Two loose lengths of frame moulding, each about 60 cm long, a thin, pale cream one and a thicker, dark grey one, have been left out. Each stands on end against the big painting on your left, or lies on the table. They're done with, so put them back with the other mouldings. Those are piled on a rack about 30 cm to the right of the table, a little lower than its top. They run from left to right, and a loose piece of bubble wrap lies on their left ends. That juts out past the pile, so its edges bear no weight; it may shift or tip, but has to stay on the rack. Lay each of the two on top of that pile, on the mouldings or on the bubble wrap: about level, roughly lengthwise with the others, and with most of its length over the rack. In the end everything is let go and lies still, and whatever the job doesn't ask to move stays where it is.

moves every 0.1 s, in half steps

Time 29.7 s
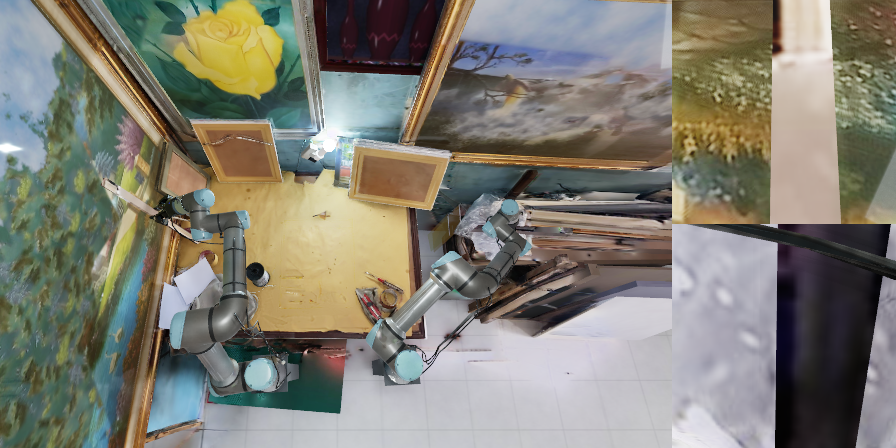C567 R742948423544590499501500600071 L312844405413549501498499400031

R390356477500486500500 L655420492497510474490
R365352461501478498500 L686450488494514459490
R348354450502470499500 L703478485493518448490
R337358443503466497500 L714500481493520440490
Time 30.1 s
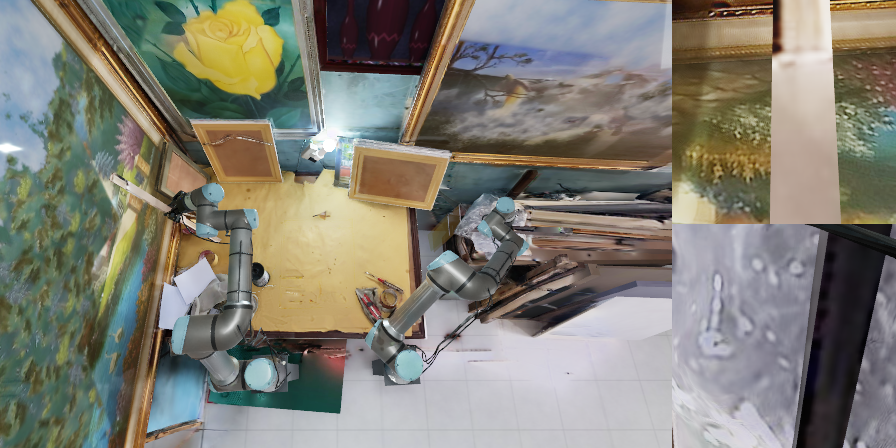C567 R727931419544590503494500600071 L333838405421561504493498400031

R330362438503464497500 L719516480492520438490
R327364435501462496500 L721526481491522435490
R326366432501462496500 L723532482488522437490
R326366432501460498500 L724538484488522439490
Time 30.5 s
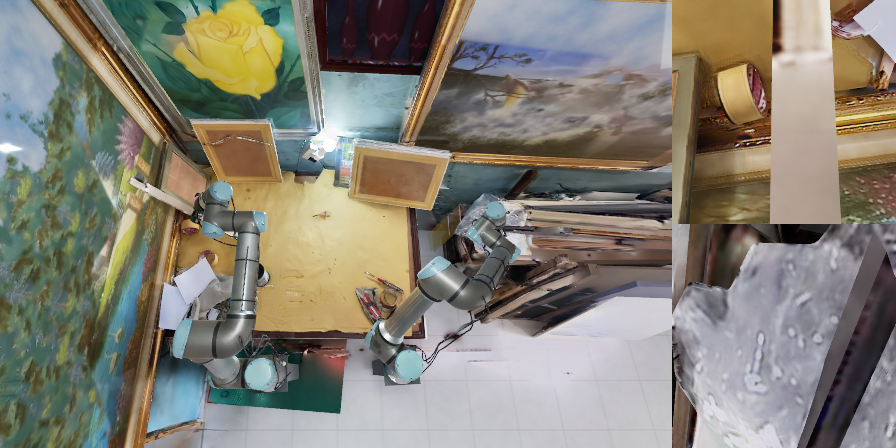C567 R707914411544589510478500598071 L359842403441580508483497401031

R326368432501460498500 L724542484487522441490
R326368432501460498500 L723546486487520442490
R323368433503460497500 L723550486486520444490
R323370433503458497500 L721556487486520446490
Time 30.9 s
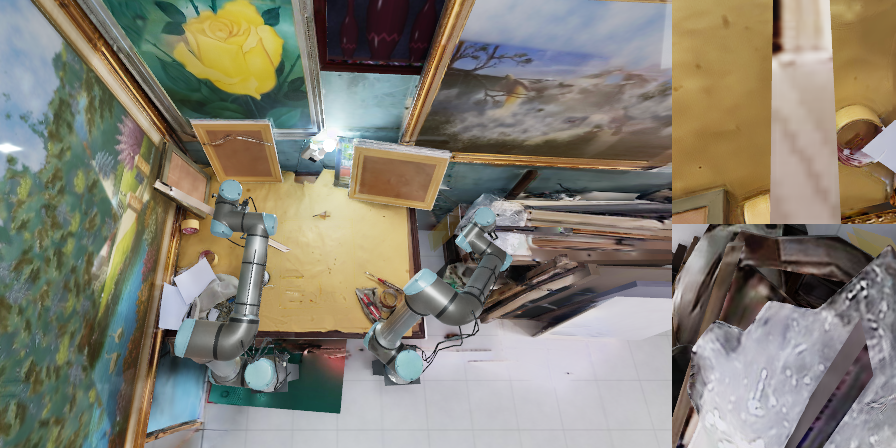C567 R686898403543589518462500593071 L386848401463592507474497404031

R321374435503458497500 L721560487484520450490
R316380438503454497500 L719568489484520452490
R313384439501454498500 L719572489483520454490
R309392442502450499500 L718578491483520456490
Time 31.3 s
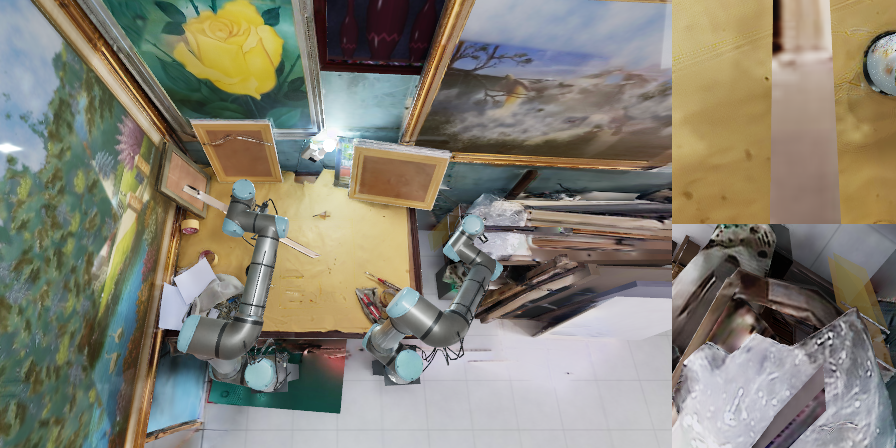C567 R667885397541588525448499586071 L409854400480598504466497406031

R304398443502448499500 L717584495482520458490
R301408448502442499500 L716586496482522460490
R296414449502440499500 L715588496482522460490
R293424454502436499500 L715588496481522462490
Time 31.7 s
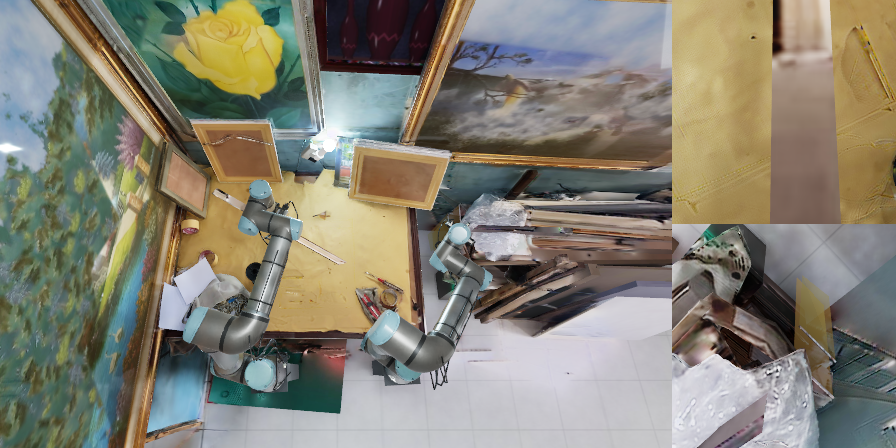C567 R644873390534587535431499572071 L435864399498600497458496409031

R290432458502432499500 L715588496481520462490
R289444461504428499500 L715588496481520462490
R288452465504424499500 L713588495481520462490
R289464470504420499500 L698582496483518464490
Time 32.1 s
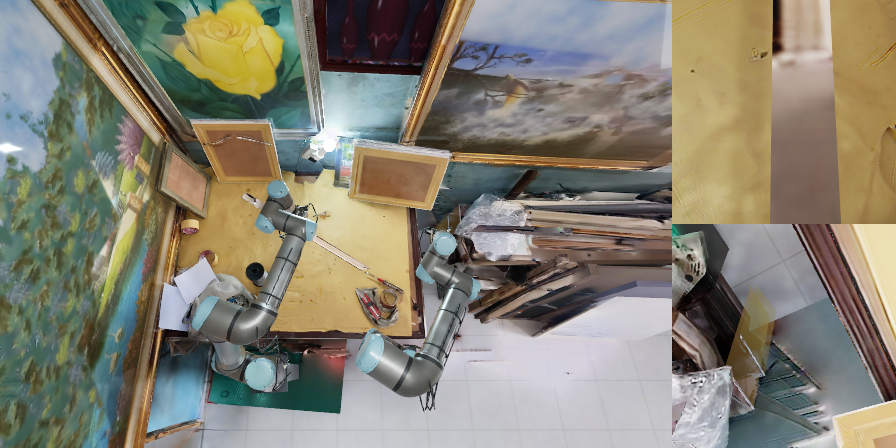C567 R615864385522586545411498546071 L464876399515598488449497414031

R289472474504418499500 L682576495486518467490
R290482478504414499500 L646562496488514474490
R292490481506412500500 L617550496491512479490
R291494483506410502500 L579532499493508486490
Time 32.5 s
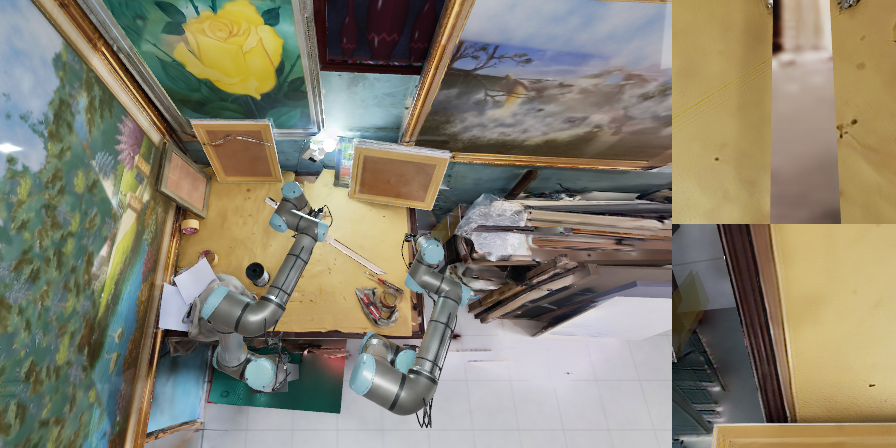C567 R593862383507586551401498517071 L481883398525595482444499417031

R293498483506410502500 L548520500496504491490
R293498483506410502500 L527510501
R293500483506410502500 L514504504
R291500483506410502500 L507502504
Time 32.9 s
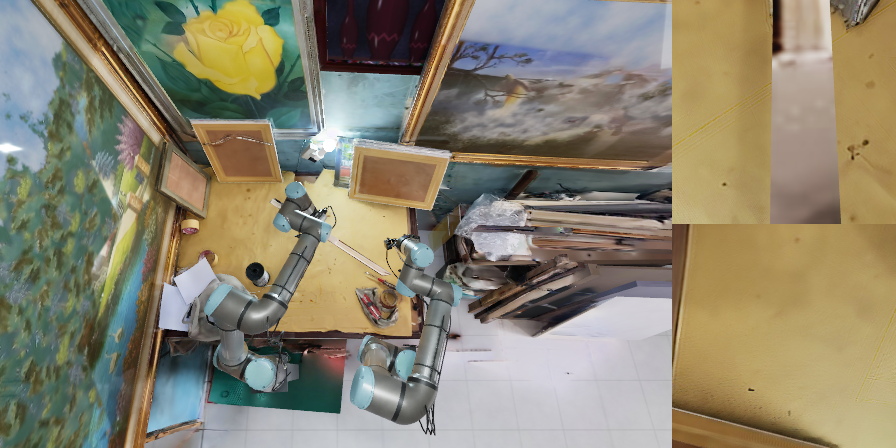C567 R568861381487584552402498479071 L487886398528594479442499418031

R291500483504410501500 L505500503
R291500483504412501500 L503500503
R291498485504412499500
R305498485504420499500
